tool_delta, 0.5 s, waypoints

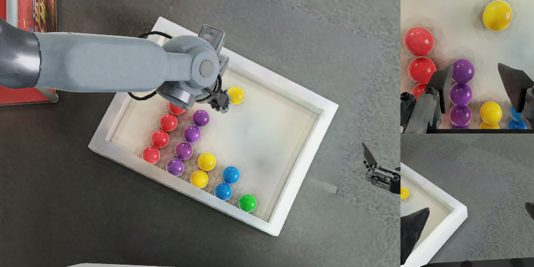R 340 947 174, -18 58 80, 97 -1 23, 101. L 21 1088 269, 13 99 3, 91 -11 -39, 50. Camera 1188, 0 98 19, 100 0 0

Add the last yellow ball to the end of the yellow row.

L534524508498505495499
